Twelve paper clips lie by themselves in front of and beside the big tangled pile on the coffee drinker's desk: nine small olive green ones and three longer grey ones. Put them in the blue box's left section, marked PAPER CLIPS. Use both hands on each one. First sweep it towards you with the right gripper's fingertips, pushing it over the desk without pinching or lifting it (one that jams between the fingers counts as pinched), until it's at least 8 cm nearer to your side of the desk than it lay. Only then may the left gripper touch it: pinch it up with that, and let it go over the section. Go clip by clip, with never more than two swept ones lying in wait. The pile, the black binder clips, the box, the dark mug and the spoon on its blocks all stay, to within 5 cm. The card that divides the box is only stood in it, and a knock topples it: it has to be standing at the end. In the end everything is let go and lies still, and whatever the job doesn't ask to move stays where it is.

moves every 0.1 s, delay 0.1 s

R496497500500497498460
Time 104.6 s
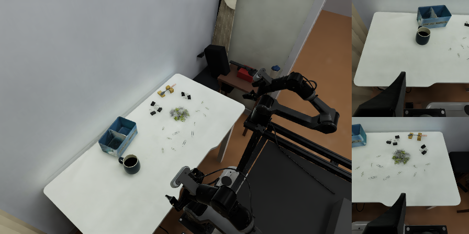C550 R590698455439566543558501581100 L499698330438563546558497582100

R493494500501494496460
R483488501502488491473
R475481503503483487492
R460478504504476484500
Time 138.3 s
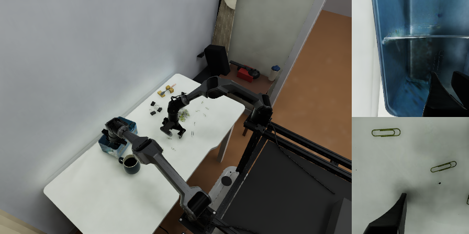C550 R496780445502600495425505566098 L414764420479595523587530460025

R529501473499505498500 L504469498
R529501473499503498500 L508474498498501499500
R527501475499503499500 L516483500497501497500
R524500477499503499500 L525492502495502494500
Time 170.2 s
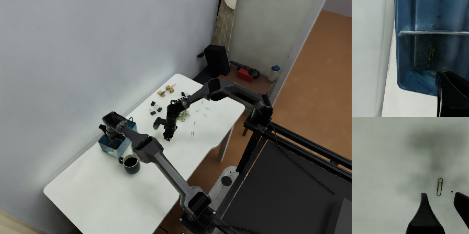C550 R488775437491599496537508593043 L413753419478595522588529462005

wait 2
R500503500
R499506500
R498512500
R498518500
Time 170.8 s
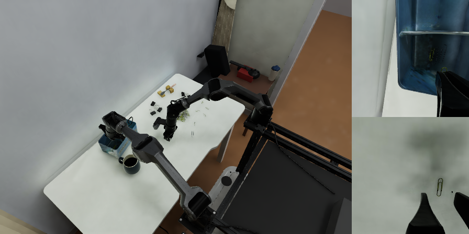C550 R488776437491599496537508593043 L413753419478595523588529462005

R499518500
R499515500
R497509497
R495505493
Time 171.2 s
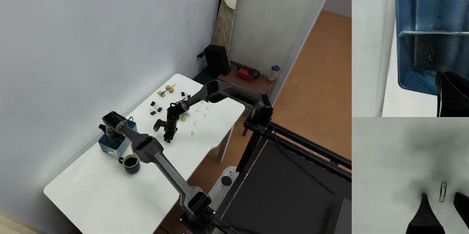C550 R488780437491600496537507593043 L413753419478595523588529462005

R495505489500500501500 L499504500
R495505486 L499509500500501500495
R497505485501493500500 L499520500
R499505486501487500500 L500531500499501499495
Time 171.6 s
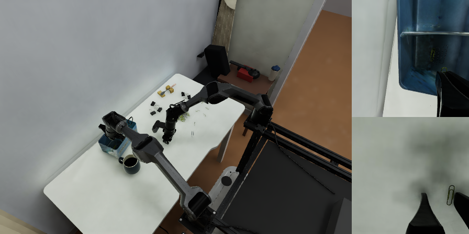C550 R485780434489599496536508593043 L413753420477595524587530462005

R502505486501479500500 L501542498
R503505485501474499500 L502547496497500498495
R504505483500471499500 L501538497
R506505481500469499500 L500528498
